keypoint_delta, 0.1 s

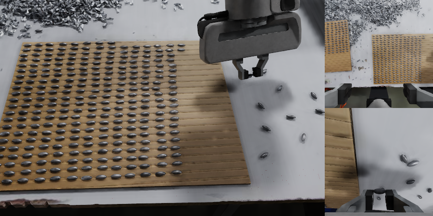R 193 454 400, 15 81 -57, 97 -2 23, 18. L -258 182 325, 0 100 1, 100 0 2, 78. Camera 499, 2 83 56, 100 -3 0

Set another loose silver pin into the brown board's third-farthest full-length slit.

R483491502494516526486516521
